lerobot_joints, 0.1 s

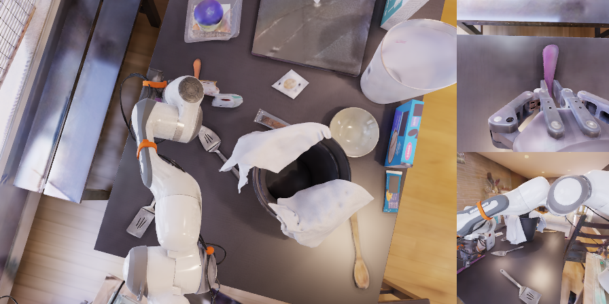R joints 15 69 18 -54 4 127 96, 704 406 38, -5 35 -94, 97 23 3, 17. Camera 519 72 1431, 10 5 -99, 47 -88 0
{"j1.pos": 15.4, "j2.pos": 69.0, "j3.pos": 17.6, "j4.pos": -54.3, "j5.pos": 3.6, "j6.pos": 127.0, "j7.pos": 96.2, "grip.pos": 19}

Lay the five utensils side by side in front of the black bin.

{"j1.pos": 13.8, "j2.pos": 62.3, "j3.pos": 17.9, "j4.pos": -62.4, "j5.pos": 3.8, "j6.pos": 127.7, "j7.pos": 96.8, "grip.pos": 0}
